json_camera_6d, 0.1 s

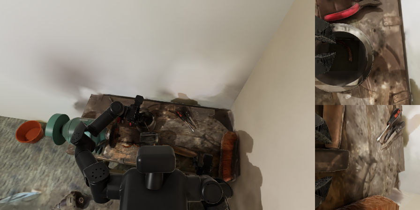R 292 348 1243, 17 -22 96, 97 19 -13, 64. L -119 107 1358, 13 23 96, 95 25 -19, 18. Camera 1297, -1 -54 -84
{"right": {"position": [0.292, 0.348, 1.243], "rotation": [0.157, -0.957, -0.244, 0.972, 0.193, -0.133], "gripper": 0.064}, "left": {"position": [-0.119, 0.107, 1.358], "rotation": [0.288, -0.939, 0.189, 0.949, 0.254, -0.187], "gripper": 0.018}}

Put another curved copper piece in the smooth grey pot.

{"right": {"position": [0.291, 0.347, 1.243], "rotation": [0.156, -0.957, -0.244, 0.972, 0.193, -0.133], "gripper": 0.065}, "left": {"position": [-0.120, 0.107, 1.357], "rotation": [0.286, -0.939, 0.189, 0.950, 0.252, -0.187], "gripper": 0.018}}
